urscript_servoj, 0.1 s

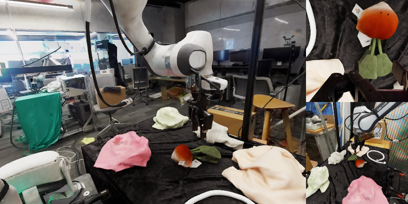R joints 3 12 0 -123 -2 135 25, 562 32 137, 0 -1 -100, 34 94 -1, 57. Camera 157 -314 423, 50 81 -29, 83 -54 -8
servoj([0.0546, 0.2025, 0.0060, -2.1470, -0.0327, 2.3571, 0.4320])
rq_move(90)

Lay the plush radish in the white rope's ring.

servoj([0.0601, 0.2363, 0.0099, -2.1250, -0.0213, 2.3698, 0.4516])
rq_move(91)
